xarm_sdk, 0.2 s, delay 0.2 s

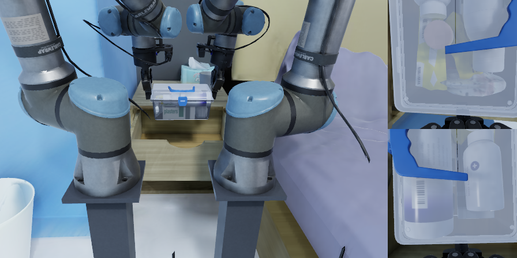R 393 -136 90, 0 15 -99, 100 2 0, 0. L 379 97 90, 11 -6 -99, -99 -3 -11, 0. Camera -564 15 376, 91 -8 -40, -7 -100 4
right.set_servo_cartesian([392.7, -135.8, 89.9, 179.7, -8.8, 91.1])
right.set_gripper_position(1)
left.set_servo_cartesian([379.3, 96.7, 90.0, -173.5, -3.4, -88.4])
left.set_gripper_position(5)

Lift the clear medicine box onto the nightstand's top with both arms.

right.set_servo_cartesian([420.8, -131.0, 93.4, 179.7, -9.3, 93.5])
right.set_gripper_position(3)
left.set_servo_cartesian([398.7, 93.5, 94.0, -173.5, -3.9, -86.2])
left.set_gripper_position(0)
